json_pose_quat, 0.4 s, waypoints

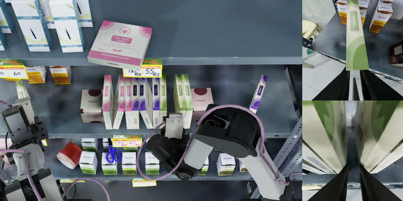R 292 -27 25, 94 -2 -34, -1 -100 3, 24. L 255 417 101, 73 24 -64, 31 -95 0, 21. Camera -340 44 1103, 56 0 -83, 0 -100 0
{"right": {"position": [0.292, -0.027, 0.025], "rotation": [0.016, 0.819, 0.005, 0.573], "gripper": 0.024}, "left": {"position": [0.255, 0.417, 0.101], "rotation": [0.068, -0.895, -0.141, -0.417], "gripper": 0.021}}

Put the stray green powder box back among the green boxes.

{"right": {"position": [0.286, -0.028, 0.025], "rotation": [0.010, 0.822, 0.007, 0.570], "gripper": 0.019}, "left": {"position": [0.255, 0.420, 0.120], "rotation": [0.069, -0.892, -0.140, -0.424], "gripper": 0.009}}
